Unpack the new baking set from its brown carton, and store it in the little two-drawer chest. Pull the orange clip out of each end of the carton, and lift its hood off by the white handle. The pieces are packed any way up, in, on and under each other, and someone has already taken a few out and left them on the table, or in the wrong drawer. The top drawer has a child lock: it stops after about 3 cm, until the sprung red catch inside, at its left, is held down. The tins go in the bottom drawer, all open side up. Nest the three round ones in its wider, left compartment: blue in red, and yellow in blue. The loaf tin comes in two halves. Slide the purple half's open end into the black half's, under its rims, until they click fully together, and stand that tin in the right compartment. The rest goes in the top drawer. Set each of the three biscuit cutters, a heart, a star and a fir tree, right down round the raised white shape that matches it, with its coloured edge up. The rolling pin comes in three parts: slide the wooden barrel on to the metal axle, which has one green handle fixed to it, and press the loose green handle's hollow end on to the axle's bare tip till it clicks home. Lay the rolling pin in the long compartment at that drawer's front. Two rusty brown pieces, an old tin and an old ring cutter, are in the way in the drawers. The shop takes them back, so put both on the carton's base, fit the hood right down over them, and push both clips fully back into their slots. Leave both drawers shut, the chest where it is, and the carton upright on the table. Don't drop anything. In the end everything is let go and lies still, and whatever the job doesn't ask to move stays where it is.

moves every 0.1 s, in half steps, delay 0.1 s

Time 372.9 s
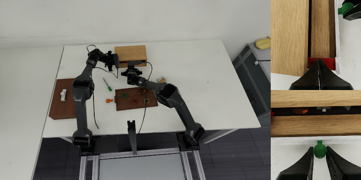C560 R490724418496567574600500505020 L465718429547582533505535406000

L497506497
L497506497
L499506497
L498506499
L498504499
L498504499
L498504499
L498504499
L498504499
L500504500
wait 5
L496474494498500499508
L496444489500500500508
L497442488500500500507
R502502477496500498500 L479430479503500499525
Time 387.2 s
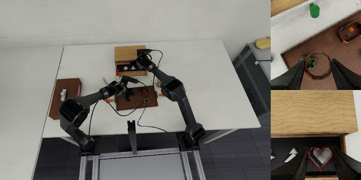C560 R506719429497585553600500505040 L486721371518590541592499460046

R500496496 L554550439494500504490
R499496497 L557550438494500504490
R499496497 L535536457494500504490
R501496498 L513522477
R500496500 L499510493
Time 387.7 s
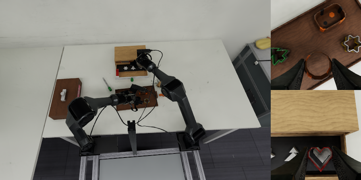C560 R506719428497585552600500506040 L496728361518591538591499459046

L495508497
L492506498
L492506498
L494506499
L495506497
L495504497
L495502497
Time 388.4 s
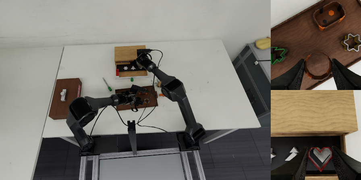C560 R506718428497585552600500506040 L496728361517591537591500460046

L496502498
L496502498
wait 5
R494506466500496500490 L492492532
R489514433500490500490 L485486566
R482518410502486501490 L482478591503502499490
R471518405504482502490 L485472599
R476510438505486503490 L493480567
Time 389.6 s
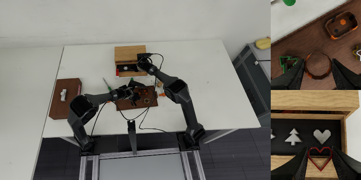C560 R506720417495586551599499511040 L492727370515592537592501461046

R484504473505492503490 L502486534
R492504494 L507492510
L509494504
L511492505
L510492507
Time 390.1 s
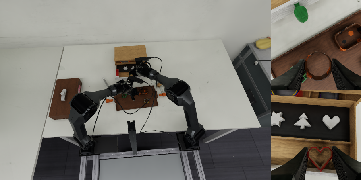C560 R503721411492585552599500515040 L490726376515592537592501460046

L508494506
L505496503
hold
hold
hold
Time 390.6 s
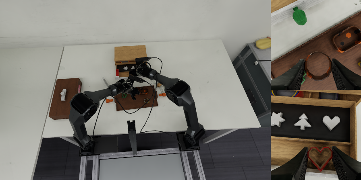C560 R503721412492585552599500515040 L491725377516591538592500460046

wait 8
R504480515500504500490 L506506478
R505462531500508500490 L513514458
R510454549500512500490 L514520440
R518466557496512498490 L514518436
R522486561495512497490 L509508458
R522498561495512497490 L503500479
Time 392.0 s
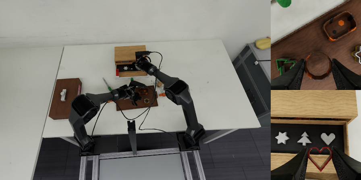C560 R503712420493583555599502510040 L494729368516592536591500459046

R518526548495510497490 L498494495
R514550533495506497490 L496494498
R509548515495504497490 L495494496
R506532507 L495496496
R504512506 L497496497
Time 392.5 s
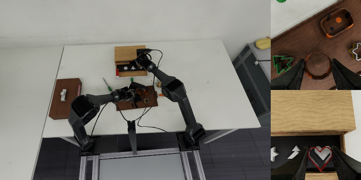C560 R505717427497585553600500505040 L494729366516591537592500460046

R504504506
R502502505
R502504505
R502502505
R501502503
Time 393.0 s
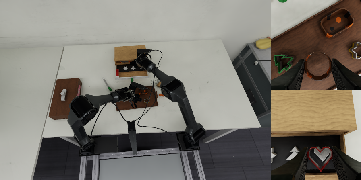C560 R506718428497584554600500505040 L494729366516591538591500460046

hold
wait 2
L500512500
L500522500
L500526500
L500524500
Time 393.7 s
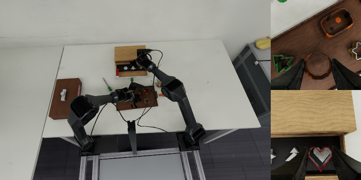C560 R506718428497584553600500505040 L495729366517591538591500460046

L498526499
L498526499
L498530499
L498530499
L498528499
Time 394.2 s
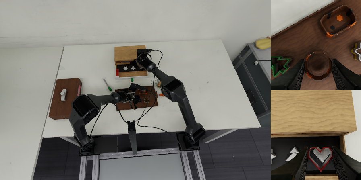C560 R506718428497584553600500505040 L495732366518591539591500460046

L498522499
L496518498
L496514498
L496512498
L496512498
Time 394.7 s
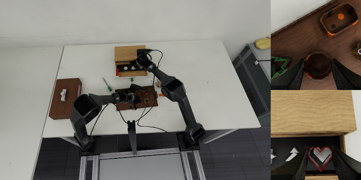C560 R506718428497584553600500505040 L495734366518590539591499460046

L496512498
L498510499
L498506499
L498504499
L498504499
L498504499
L498504499
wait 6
R503510503 L500502500500500500514
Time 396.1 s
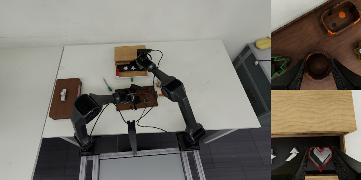C560 R506718428497584553600500505040 L495735366517591538591500460046

R506520505 L500502500500500500512
R506518505 L500500500500500500508
R507516503 L503490503
R506510501 L501472498
R504508500 L499462493
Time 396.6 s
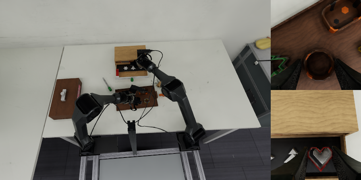C560 R506719429497584554600501505040 L494737366516592537591501460057

R504508500 L498462490
R504508500 L495466487
R504504502 L495472487
R504502502 L495474487
L495474487
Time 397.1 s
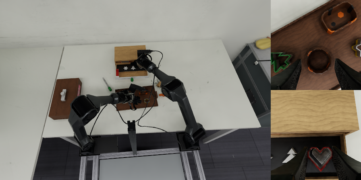C560 R506720429497585553600501505040 L494732365517591538592500460057

L495474487
L497474488
L497476488
L498482490
L499486493
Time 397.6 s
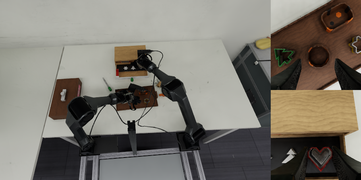C560 R507720429497585553600501505040 L493728363517591538592500460057

L498490495
L498490495
L500490496
L500490496
L500492496
L501496498
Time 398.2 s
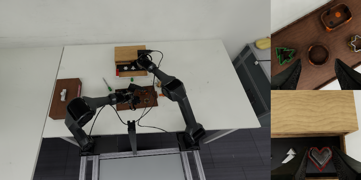C560 R507720429497585553600501505040 L493727363517591538592500460057

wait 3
R502502501
R504504502501500498490
R504506502
R502506501
R500510500
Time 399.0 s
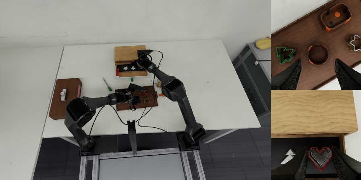C560 R507720429497584554600500505040 L493727362517591538591500460057

R500510500
R501512498
R501514498
R501510498
R500506500
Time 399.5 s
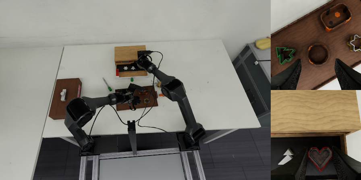C560 R507723429498584554600500505040 L493727362517591538591500460057

hold
hold
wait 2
R500500500500500500514 L493498501503486499507
R500500500500500500513 L487498505504472500507
R500500500500500500509 L481496507504464500511
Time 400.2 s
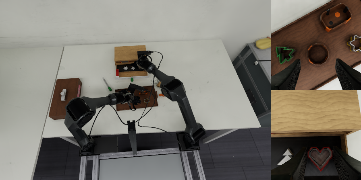C560 R507723429498584554600500505047 L493727362516591539593500463062

L477496507506462501507
R501478483 L477498507506462501510
R503456469 L479498508506462501507
R503454469 L483498508506470501506
R503460475501504503500 L488500508504480502500
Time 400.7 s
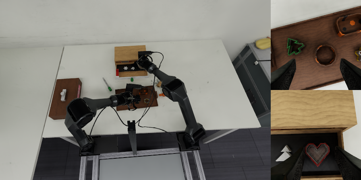C560 R508720427498584554600500504051 L489726363505589545599500489078

R504474478 L492500507504486502500
R506484477498506499500 L493502506503488503500
R509484471498508499500 L493502506503486503505
R513478466497510501500 L492502507504484502505
R529482452495522502508 L487502509504476502509
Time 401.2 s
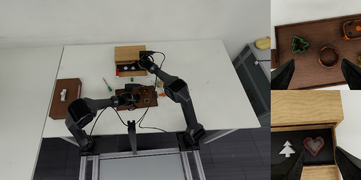C560 R510717423499584554600500500051 L488725363501588547600500497082

R545488441493532501508 L484500510505468503507
R554494435493540501508 L482500509505464503509
R557496434493542501505 L481500509507462503506
R557496434492542503507 L478500510507462503505
R558494432492542503505 L478500510507462503500
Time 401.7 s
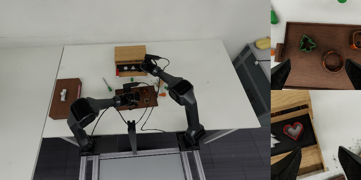C560 R520716412511586549597502475064 L484725364489587549598500521095

R559496430492544503508 L478498510508460502500
R560496431493544501506 L478498510508458502500
R560496431493542501507 L483498508505472503500
R560496433493542501505 L490500507503484503500
R560496431493542501506 L496502505501494503500
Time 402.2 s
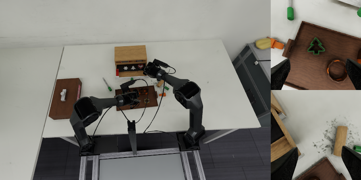C560 R532716400521589541585503448076 L481724366479585548591499542096

R560498431493544501500 L496504505
R561498429491544500500 L497504503
R564498428490544502500 L497504503
R567498425490546502500 L497504503
R569500422490550502500 L497502503
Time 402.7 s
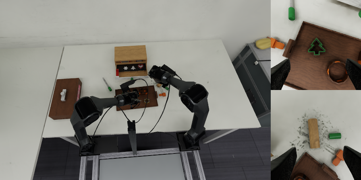C560 R542716389529590531569503428079 L481724366478585548590499543096

R548500443491536500500
R528498464494520499500
R513496482496508500500
R509496486496504500500
R509496486
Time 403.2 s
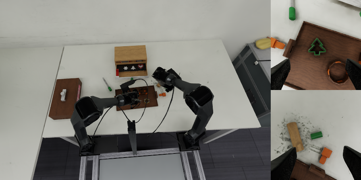C560 R549716382533591524556502417079 L481725366478585548590499543096

R506498487
R505498489
R503498493
R503500495
hold
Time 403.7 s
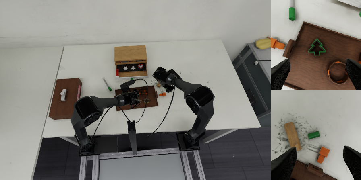C560 R549716380533592522554501416079 L481724366478585548590500543096

hold
hold
hold
L495518511502500501492
L491532520502500501492
L490536522502500501485
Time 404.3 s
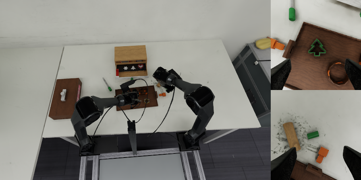C560 R549716380533592522555500416079 L481726367477584549590500543089

L490536517500500500485
L490534513498500499485
L491530509498500499485
L491524505498502499485
L494522504498502499491
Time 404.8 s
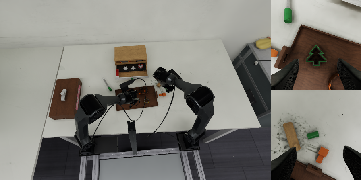C560 R549716380533592522555500416079 L479731371476584549590499544064

L494522504
L494522504
L492522503
L493522501
L494516499
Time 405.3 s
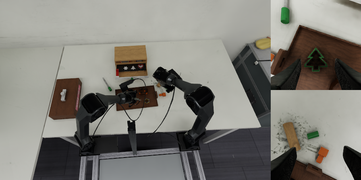C560 R549716380533592522555500416079 L478734373477584549590499544058

L497512497
L497508497
L498508495
L498508495
L498508495
L497506497
L497504497
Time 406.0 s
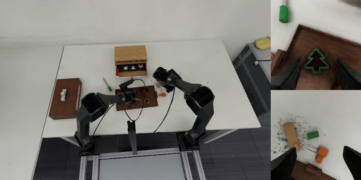C560 R549716380533592522555500416079 L478735373477584549590499544058

hold
hold
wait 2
L500500500500500500492
L500500500500500500492
L500500500500500500485
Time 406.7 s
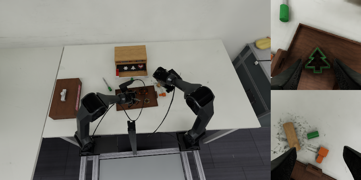C560 R549716380533592522555500416079 L478736373477584548590500543053

L500500500500500500485
L500500500500500500485
L500500500500500500485
L500500500500500500492
L500500500500500500492
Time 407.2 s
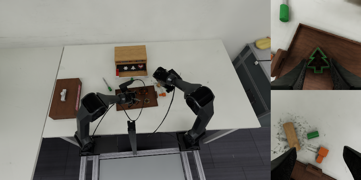C560 R549716380533592522555500416079 L478736373477584548590500543040

L500500500500500500492
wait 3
L502484505
R499500502 L503470508500504500490
R499498502 L505456513
R502498501 L508444517503504499490
R502498501 L514430533503508499490
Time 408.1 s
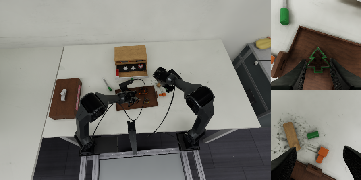C560 R549716380533592522555500416079 L478733373478585548591500542040

R499500502 L517420545503512499490
L521418556501514498490
L522420561501516498490
L523428564501516498490
L524436566500516500490
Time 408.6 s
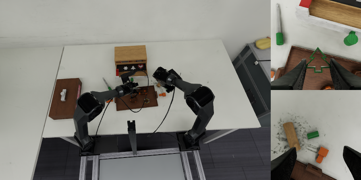C560 R549716380533592522555500416079 L481720383482584551594499534040

L525450569500516500490
L525460569497516501490
L529468571498516499490
L530472573498516499490
L529480575498518499490
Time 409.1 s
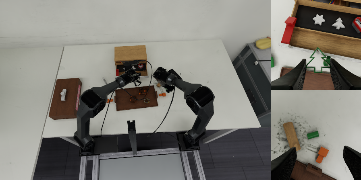C560 R549716380533592522555500416079 L487712398488584553597499523040

L530484578500518500490
L529492575500518500490
L532494574500518500490
L530502573498518499490
L530506573498518499490
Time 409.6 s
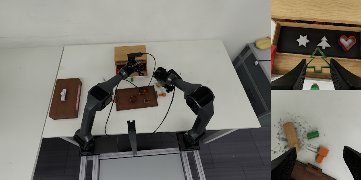C560 R549716380533592522555500416079 L492712414493584554599500512040

L525526556499514497490
L518544537501510498490
L513532519501506498490
L514508513502504496490
L512490508504504495490
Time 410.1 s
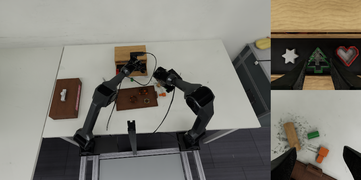C560 R549715380533592522555500416079 L495720423495586552600502506040

L512480508505504494490
L510480507504502495490
L509482504504502495490
L507482503
L505486503
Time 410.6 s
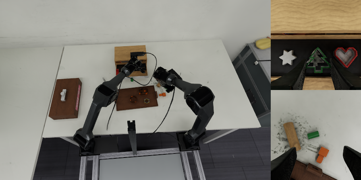C560 R549716380533592522555500416079 L496720423497585552600501505040

L504488502
L502492501
L500496500
hold
hold
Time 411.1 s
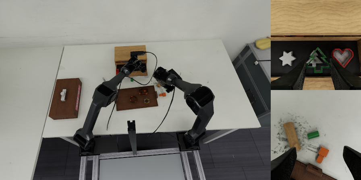C560 R549716380533592522555500416079 L496718424498584554600499505040

hold
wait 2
L496508500
L493512501
L489514504497502501490
L487516505
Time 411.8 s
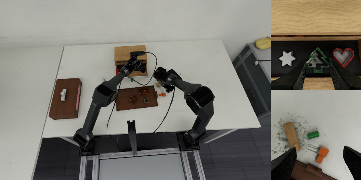C560 R549716380533592522555500416079 L496719424498584553600499504040

L492512503
L496510500
L500504500
hold
hold
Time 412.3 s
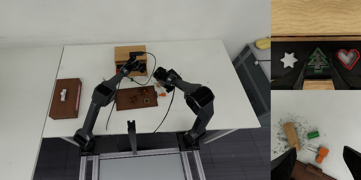C560 R549716380533592522555500416079 L494721424498585553600500504040

L500506500
L498508499
L498510499
L498510499
L497508501
L499508502
L497514501
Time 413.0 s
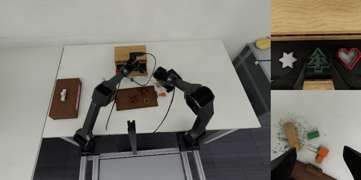C560 R549716380533592522555500416079 L495722424499585553600499503040

L497518501
L496516500
L496516498
L495516497
L495516497
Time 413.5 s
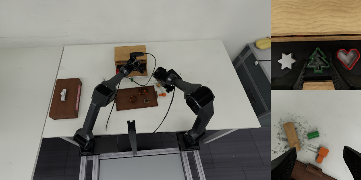C560 R549716380533592522555500416079 L495722424500584554600499502040

L495516497
L495516497
L496514498
L496514498
L497514497
L497512497
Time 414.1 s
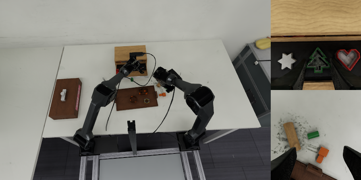C560 R549716380533592522555500416079 L495722425500584554600498503040

L497512497
L497512497
L497512497
L497510497
L497510497
L497510497
L496510498
L497508497
L497508497
L497508497
L497508497
L499508497
L499508497
L497506497
L496506498
L498506499
L498506499
L498506499
L500506500
L500506500
L500504500
L500504500
L500504500
L500504500
L500504500
L500504500
L498494499
L498484499
L503476497
L510466493
L512464497
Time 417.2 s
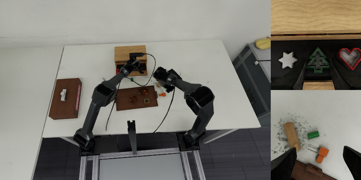C560 R549716380533592522555500416079 L494723424498585553600500503040

L511458501
L508458502506500496490
L508458502506500496490
L508458502506500496490
L511458501506500496490
L509460500506500496490
L508462502506500496490
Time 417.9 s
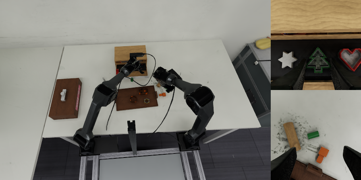C560 R549716380533592522555500416079 L494723424497585552600501504040

L508466502505500498490
L508468502
L508472502
L507484508506502496490
L505494513506502496490
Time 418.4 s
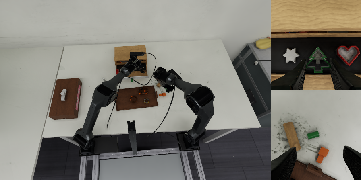C560 R549716380533592522555500416079 L494719422496586551600502505040

L503500512506502496490
L501502512
L499502506
L497504503
L496506500
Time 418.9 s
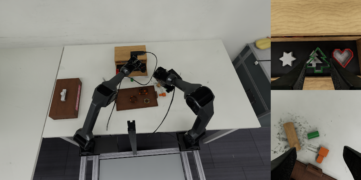C560 R549716380533592522555500416079 L496718424499584554600500503040

L496504500
L496504500
hold
hold
hold
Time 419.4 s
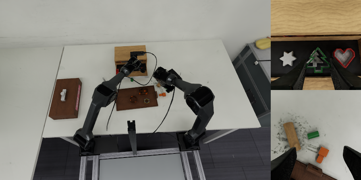C560 R549716380533592522555500416079 L496719424498585553600500503040

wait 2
L497506501
L495510502498500499490
L491514505
L492510503
L497508501
L501506498
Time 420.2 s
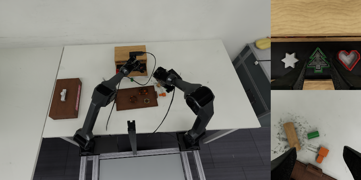C560 R549716380533592522555500416079 L494720424498585553600500504040

L503502499
L503502499
L503502499
L503502499
hold
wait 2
